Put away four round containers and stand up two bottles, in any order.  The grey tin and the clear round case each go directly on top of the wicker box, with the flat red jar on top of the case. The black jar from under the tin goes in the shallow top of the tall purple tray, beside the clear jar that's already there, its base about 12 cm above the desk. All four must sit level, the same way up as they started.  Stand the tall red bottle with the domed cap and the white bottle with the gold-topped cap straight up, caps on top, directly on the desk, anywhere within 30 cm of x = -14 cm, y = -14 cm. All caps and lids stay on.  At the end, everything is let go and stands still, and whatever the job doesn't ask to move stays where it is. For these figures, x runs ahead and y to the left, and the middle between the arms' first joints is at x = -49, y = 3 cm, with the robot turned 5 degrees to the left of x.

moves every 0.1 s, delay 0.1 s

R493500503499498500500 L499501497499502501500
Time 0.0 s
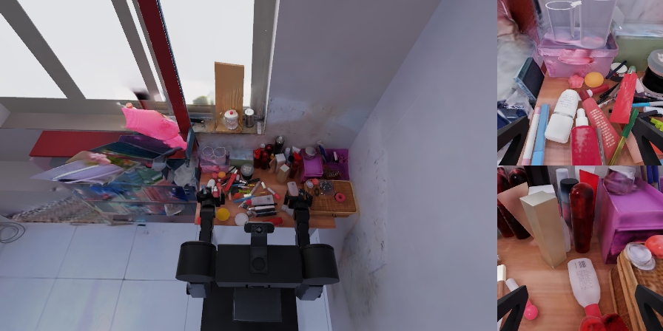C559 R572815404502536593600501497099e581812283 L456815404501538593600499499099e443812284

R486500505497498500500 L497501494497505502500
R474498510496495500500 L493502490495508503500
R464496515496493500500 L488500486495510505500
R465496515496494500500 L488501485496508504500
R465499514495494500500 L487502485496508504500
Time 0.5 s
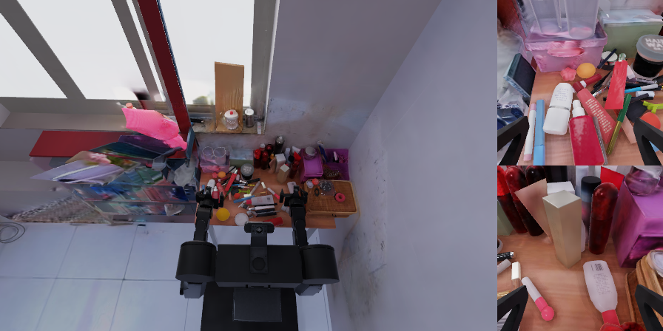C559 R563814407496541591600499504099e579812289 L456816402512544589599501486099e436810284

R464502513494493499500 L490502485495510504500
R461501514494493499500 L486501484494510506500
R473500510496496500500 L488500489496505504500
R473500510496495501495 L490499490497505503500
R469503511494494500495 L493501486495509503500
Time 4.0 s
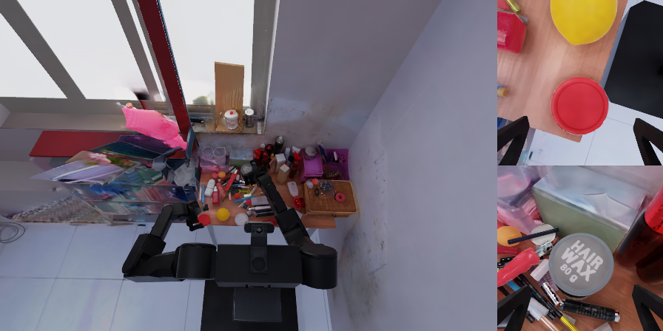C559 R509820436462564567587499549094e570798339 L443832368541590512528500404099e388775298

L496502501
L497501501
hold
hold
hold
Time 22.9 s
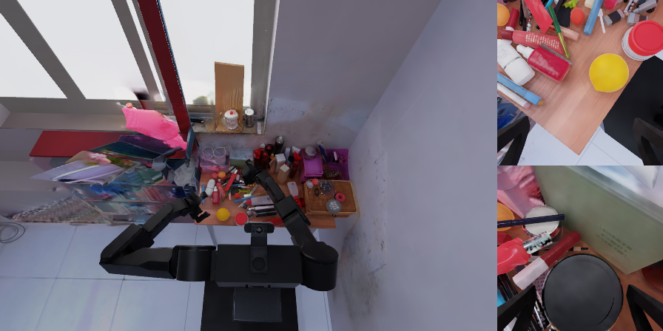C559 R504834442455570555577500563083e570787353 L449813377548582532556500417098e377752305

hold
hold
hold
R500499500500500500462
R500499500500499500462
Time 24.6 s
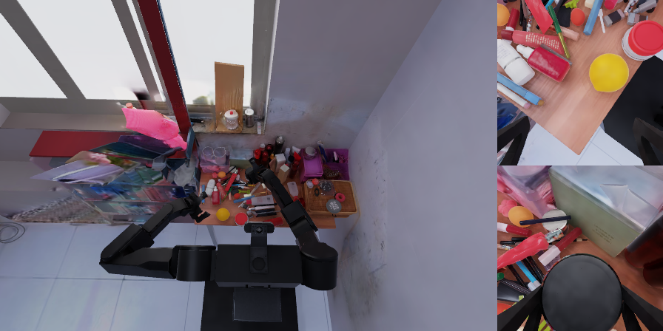C559 R511819434457572554578499563067e580791347 L449813377548582532556500417098e377752305

R524476478502503502490
R515482485502502503490
R521486487502504503490
R530487486500507502490
R536485482500507502490
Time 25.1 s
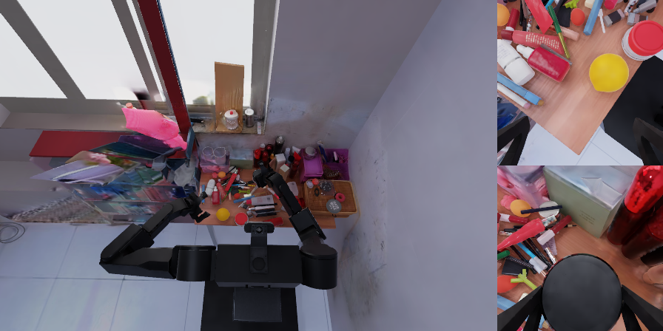C559 R522811426460571558581498558067e589794339 L449813377548582532556500417098e377752305

R525488487501505502490
R524486488502505502490
R529486486501507501490
R537485484501508501490
R528489489501506501490
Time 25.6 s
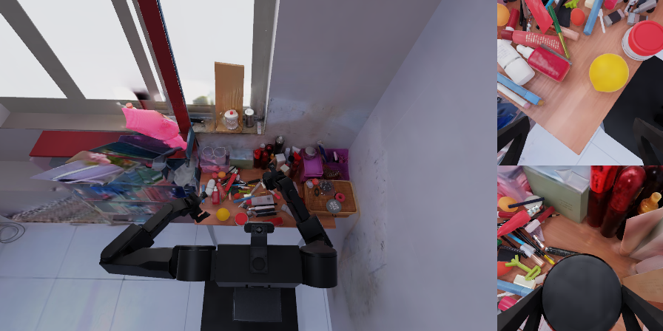C559 R535806419466571562587499549067e596796330 L449813377548582532556500417098e377752305

R527489492501506501490
R532488493501508501490
R540488492501510500490
R530492494500507500490
R527493498501506501490
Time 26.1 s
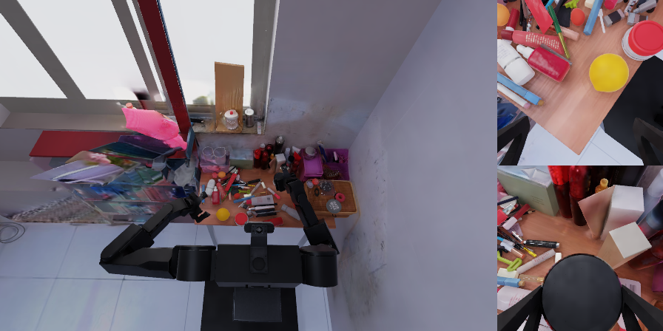C559 R550801416474571566593499537067e603796324 L449813377548582532556500417098e377752305

R533492500501508501490
R543493500500511500490
R532495499500508500490
R529494500501507500490
R534494501500509500490
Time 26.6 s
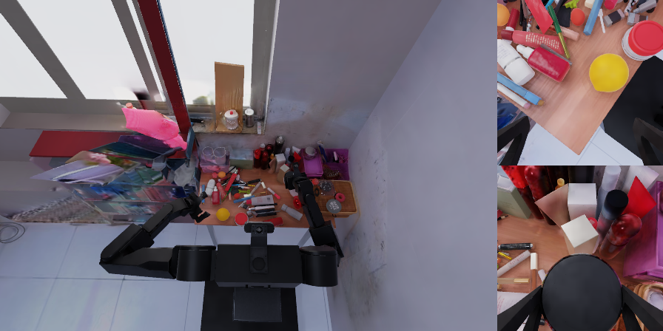C559 R563798417483571569597499525067e608795321 L449813377548582532556500417098e377752305

R543493502500511500490
R531494501501507500490
R530497506500507500490
R534499511499508500490e513490502
R542498515499510500490e515487504
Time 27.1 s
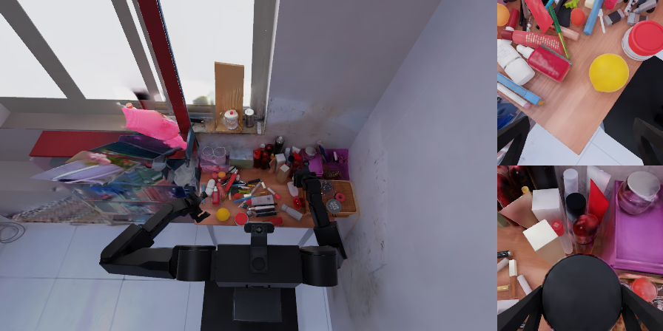C559 R577796419492570571599500512067e611793320 L449813377548582532556500417098e377752305

R531494512501506499490
R524496516501505501490
R525501521499505501490
R533499528499507501490
R525497519500505501490
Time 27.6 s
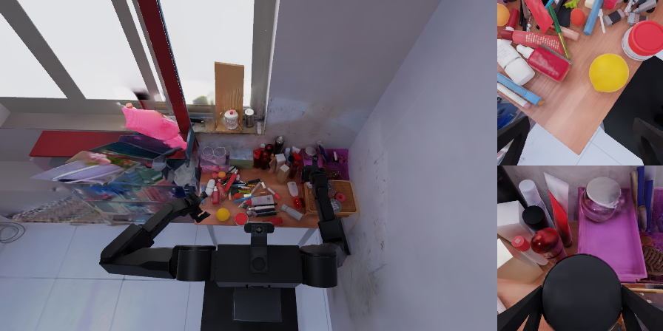C559 R589796428499570571600499503067e614789324 L449813377548582532556500417098e377752305

R520501517500504501490
R515504518
R514503520499503501490
R510501517
R507503513
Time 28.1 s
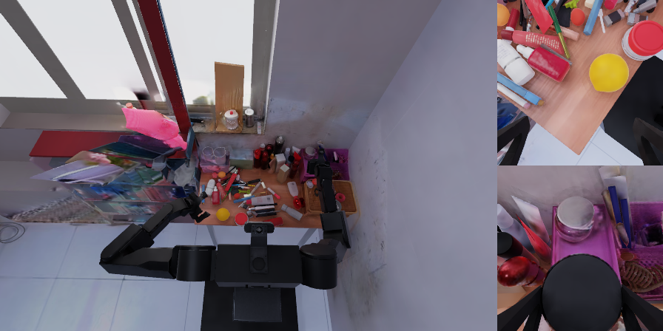C559 R598795437503570571600499497067e614785330 L449813377548582532556500417098e377752305

R503505508
R500505506
R498503507
R498503508
R499502508
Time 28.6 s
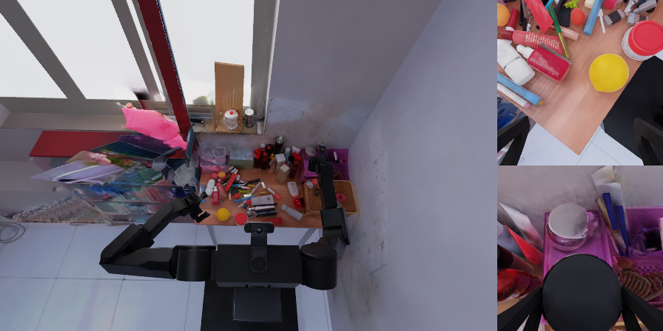C559 R600796441504570571600498496067e614783333 L449813377548582532556500417098e377752305

R499503507
R498503506
R498502504
R498501501
R498500500
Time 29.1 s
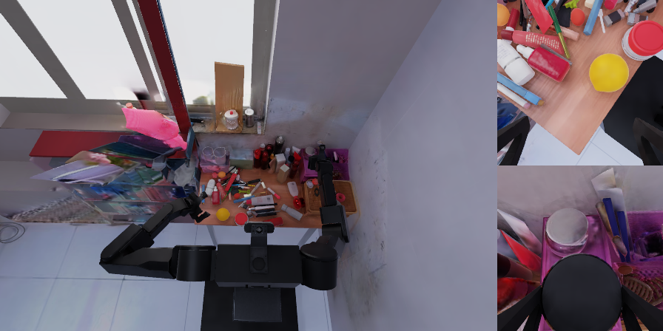C559 R600797444504570571600498496067e613783335 L449813377548582532556500417098e377752305

R498500500
R498500500
R498500500
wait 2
R499502500
R499503500
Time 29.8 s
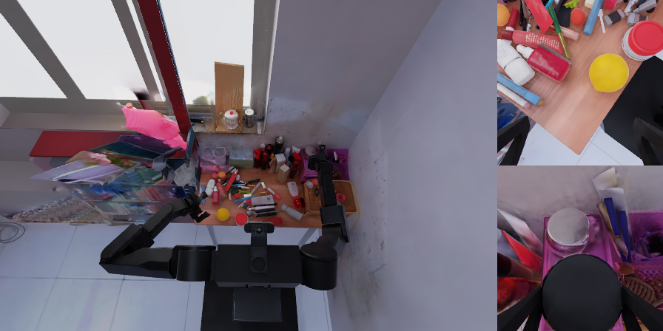C559 R600797444503570571600499496067e613783335 L449813377548582532556500417098e377752305

R499507499
R500512499
R501516498
R501518496
R500519495
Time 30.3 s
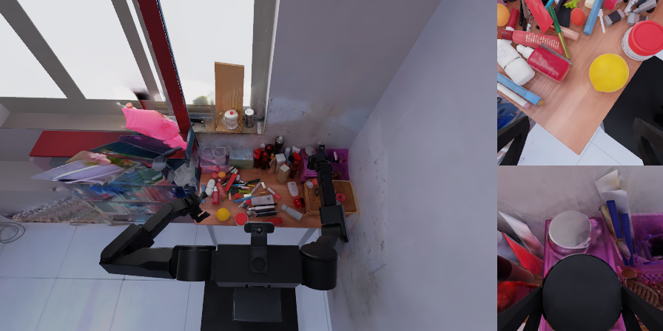C559 R599799445503569572600500497067e612783335 L449813377548582532556500417098e377752305

R500519496
R500515497
R501512497
R501509497
R501508497
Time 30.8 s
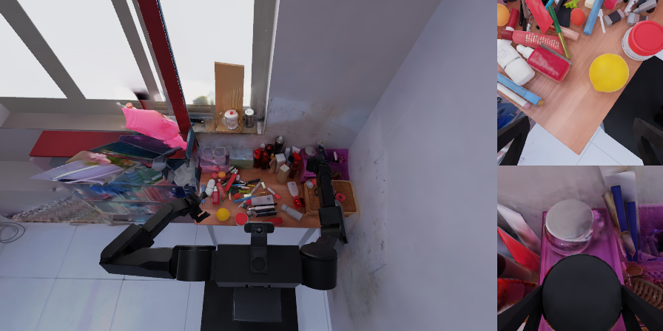C559 R599803445502569572600500497067e612784334 L449813377548582532556500417098e377752305

R501507497
R501506497
R501505497499501500521
R501502498500501500521
R500500499500501500517
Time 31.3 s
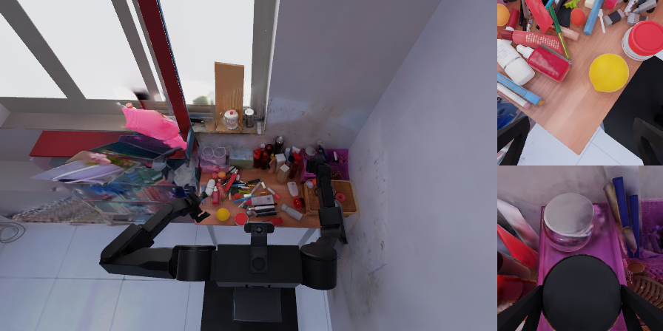C559 R599805444502570571600500497077e612785334 L449813377548582532556500417098e377752305

hold
R500495498
R500491496
R499481487
R499475478
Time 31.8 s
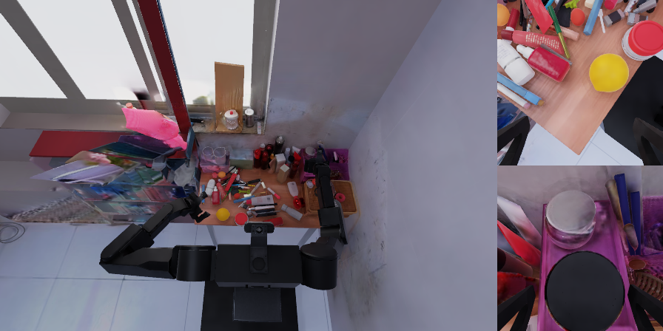C559 R598804442502571570600501496086e612785333 L449813377548582532556500417098e377752305

R499476470
R501479467503500499500
R499482468503499499500
R491487469503496499500
R486490470503493499500
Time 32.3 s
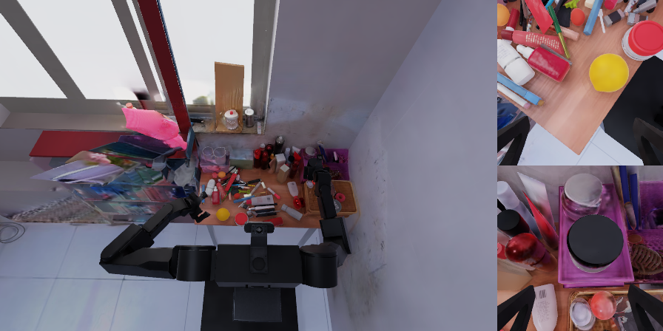C559 R594798428501572570600500499086e615789323 L449813377548582532556500417098e377752305

R486493473502493499500
R482497477501491500505
R477498479501488500505
R477500481501488500500
R476502480501487500500
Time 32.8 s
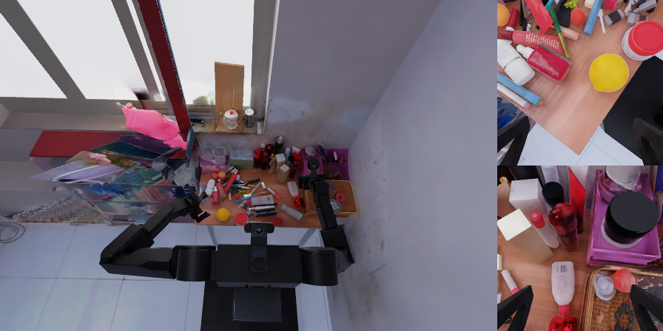C559 R584798416490571570599500515090e617791314 L449813377548582532556500417098e377752305

R472505479501486500500
R473505480500487500500
R473506480499487499500
R472505481500486499500
R476505482500487499500
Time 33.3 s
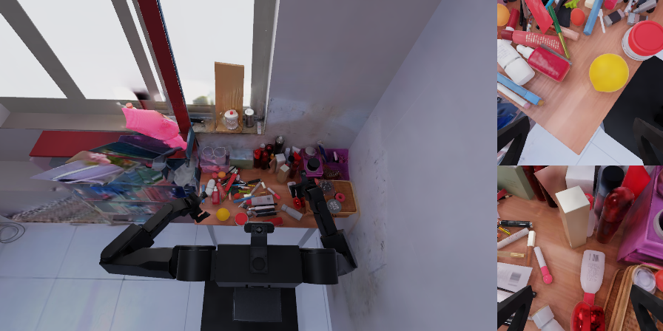C559 R569802407474570566593499538090e618791309 L449813377548582532556500417098e377752305

R476508482499486498500
R473508483498484497500
R480506487499489498500
R479505488499488498500
R475506486499485497500
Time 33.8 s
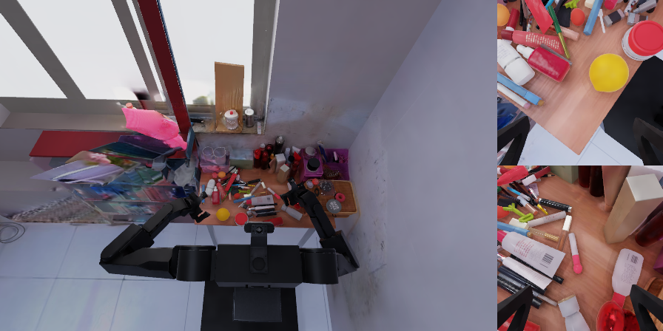C559 R556807398461573556581498559090e619791309 L449813377548582532556500417098e377752305

R480504490499489498500
R481503492499489498500
R475505489499485498500
R480506492499489498500
R481508492498489498500
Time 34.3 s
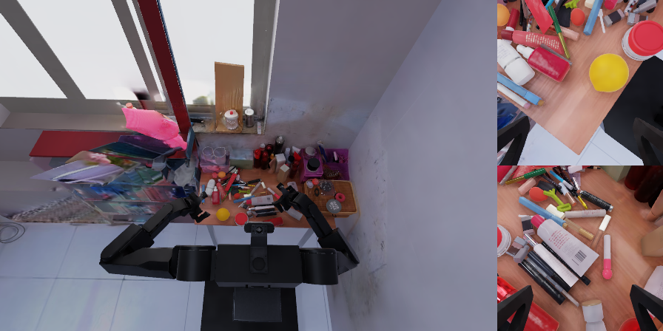C559 R544810391452576544564496576090e619790313 L449813377548582532556500417098e377752305

R474509488498485497500
R478505492498489498500
R477506492498489499500
R474508489498486498500
R479507492498489498500
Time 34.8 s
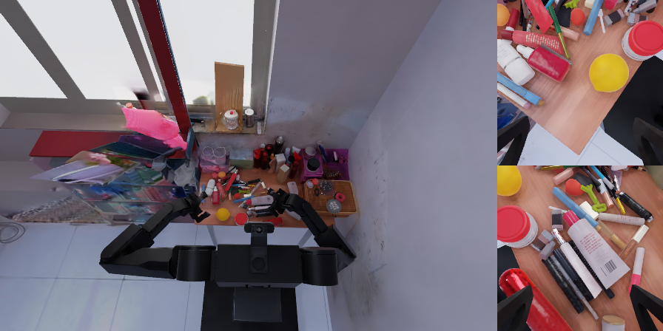C559 R533815385447579531545496589090e616790319 L449813377548582532556500417098e377752305

R478506492499489499500
R475509489498486497500
R478507492498489498500
R476505493499488499500
R476509490498486497500
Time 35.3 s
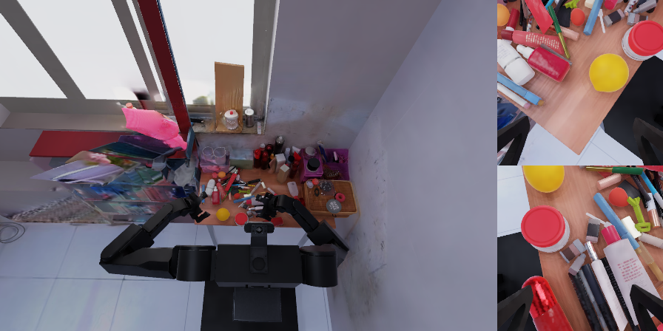C559 R521819379445582516524497597090e610791326 L449813377548582532556500417098e377752305

R480507493498490498500
R478507493498489499500
R480511492499487497500
R480510496499489497500
R483509498499491498500
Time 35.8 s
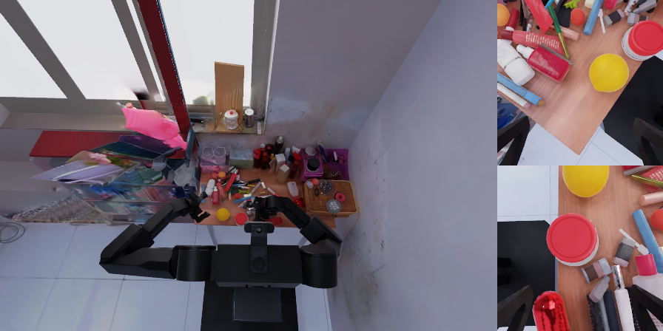C559 R510824373446584501501499600090e603791334 L449813377548582532556500417098e377752305

R490510501500493498500
R493511503500494498500
R494509503500495498500
R495507504500496497500
R496504504501497498500
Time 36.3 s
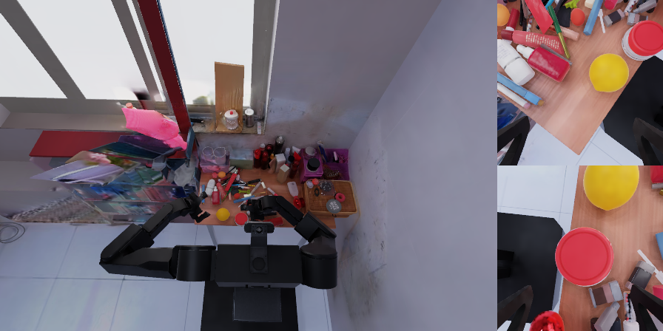C559 R505828371448585493488501599090e597791339 L449813377548582532556500417098e377752305

R497504505501498499500
R497505504501498499500
R497506504501497498500
R496504504501497498500
R499502506
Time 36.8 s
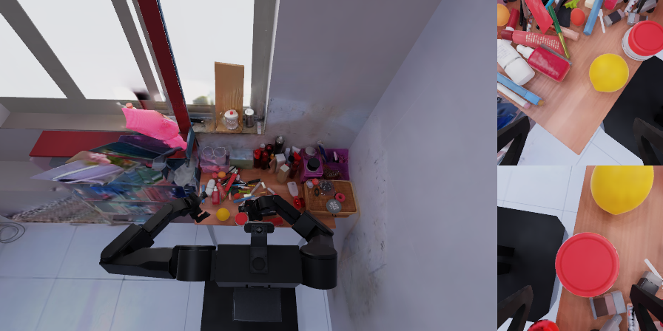C559 R503831370449586490482501598090e595790341 L449813377548582532556500417098e377752305

R501500505
R502500504
R501500504
R501500504
R501500504
R501499504
R501500503
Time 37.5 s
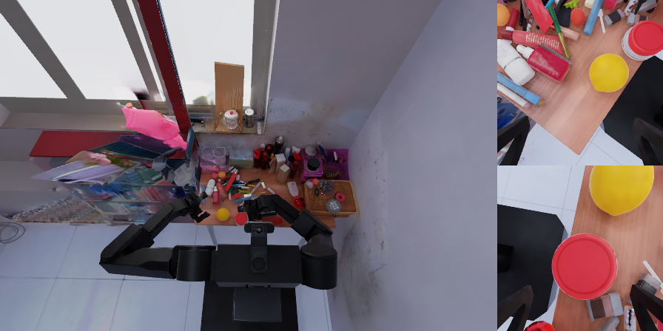C559 R502831371450586490481500598090e594790342 L449813377548582532556500417098e377752305

hold
hold
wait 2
R499502500
R497505499
R493510499
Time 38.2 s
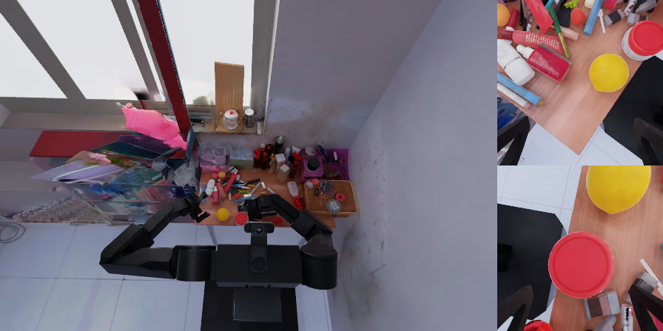C559 R502832372451587491482499598090e593790342 L449813377548582532556500417098e377752305

R489514497
R489516496
R491518495
R493517493
R494515492
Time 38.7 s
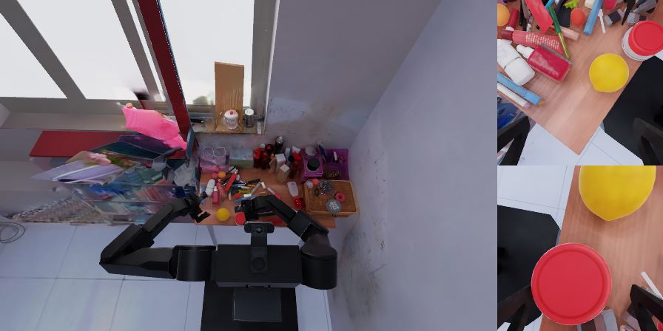C559 R498837373450587493482498598090e589791343 L449813377548582532556500417098e377752305

R494513493
R494512494
R495509494
R497507495
R498505495
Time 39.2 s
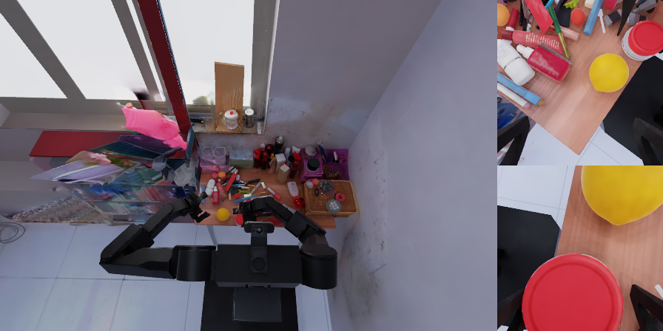C559 R496841372451587492482499598090e587793342 L449813377548582532556500417098e377752305

R499504495
R499503495
R499503495
R499503495499500500461
R499502496499500500461
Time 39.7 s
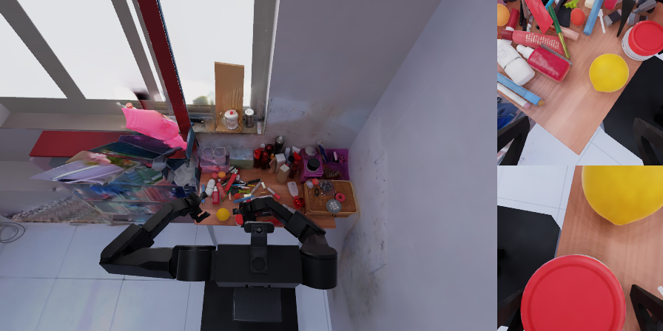C559 R496842372451587492482499598083e587793342 L449813377548582532556500417098e377752305

R499500498500500500475
R500500499500500500479
R500500498500500500479
R500500499500500500479
R500498498
R501495499
R503484499
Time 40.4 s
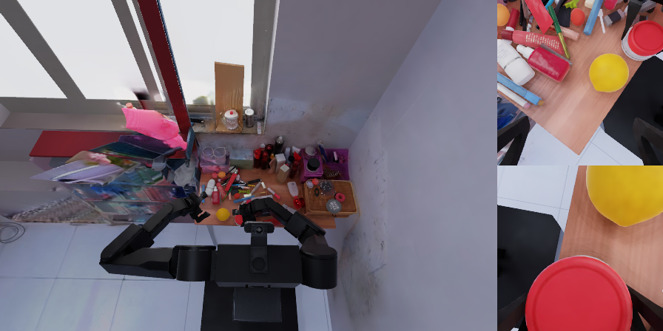C559 R496842371451587492481499598074e587793342 L449813377548582532556500417098e377752305

R504475500
R505462503
R510456507502501502490
R519459513503506503490
R526463517503510503490
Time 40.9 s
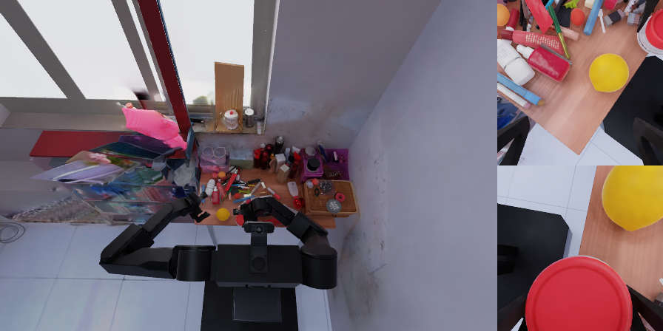C559 R498832368452587489482503598074e590792341 L449813377548582532556500417098e377752305

R535475516502514502490
R537483514502515502490
R529490508501511501490
R529489509501512501490e528491488
R532486513502514502490e531488487
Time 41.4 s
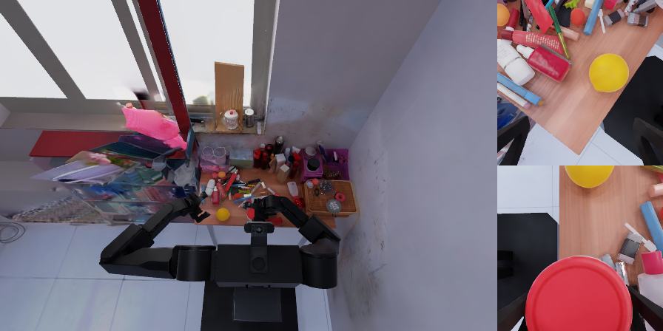C559 R513825373451587501505501600074e603790334 L449813377548582532556500417098e377752305

R532487510502511501490
R533489510501513501490
R532488510501514502490
R529487509502511502490
R533488511502512501490
